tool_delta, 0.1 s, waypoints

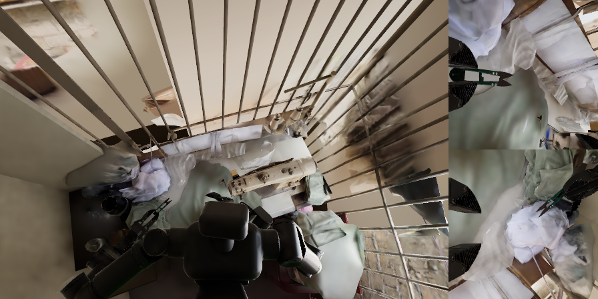R -74 1250 166, -80 48 36, 9 -49 86, 41. L -376 1278 91, 46 53 72, 74 21 -63, 17. Camera 1454, 1 94 35, 100 -1 0

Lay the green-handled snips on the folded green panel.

R500499499501500501501 L428482454521500461485
